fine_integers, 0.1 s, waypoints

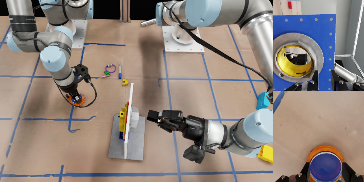R 449 -232 30, -2 2 -100, 82 57 0, 55. L 642 92 284, -31 -95 -1, -2 -1 100, 23. Camera 850 11 814, -49 6 -87, 2 100 6
44899,-23214,2998,-14444,-27658,-121,5519,64178,9217,28407,15688,-2578,-2316,2254

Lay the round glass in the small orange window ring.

44858,-23204,2883,-14456,-27680,-99,6801,64175,9282,28377,15689,-2571,-2418,2186
